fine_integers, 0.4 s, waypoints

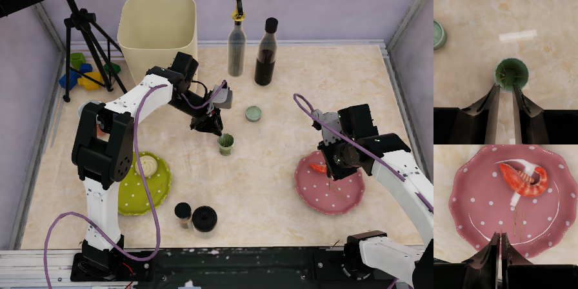R 220 -255 102, 37 17 -91, 41 -91 0, 1. L 353 29 101, -17 -80 -57, -98 15 8, 13. Camera -159 30 953, 48 1 -88, -1 -100 -1
21971,-25529,10235,-29227,-6349,-6194,58,35264,2884,10100,15104,-16952,7023,1281

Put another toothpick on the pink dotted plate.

21512,-25585,9755,-29189,-6403,-6089,0,35319,2766,9809,14677,-16610,7137,1284
